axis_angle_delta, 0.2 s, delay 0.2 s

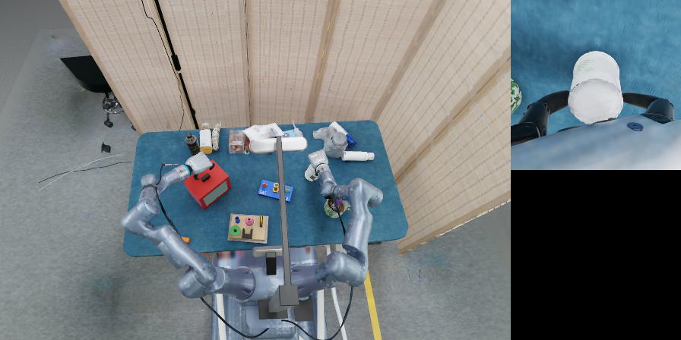R 541 -261 105, 0 0 -100, 98 21 0, 56, tips -4 87 130, -15 133 148, -20 78 90, -37 79 82, -54 81 72. L 492 278 203, -3 -3 -100, 64 -77 0, 65, tips 3 85 135, 18 137 152, 19 79 82, 36 83 73, 54 83 67. Camera -119 46 1397, 46 -1 -89, -4 -100 -2

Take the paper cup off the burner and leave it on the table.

right position: -0.1 -0.1 -1.6; rotation: -0.03 0.90 -0.44 0.3; gripper: 5.3; thumb: 0.0 0.0 0.0
left position: 0.0 0.0 0.0; rotation: 0.64 0.62 -0.45 0.1; gripper: 7.3; thumb: 0.0 0.1 -0.1; index: 0.0 0.0 0.0
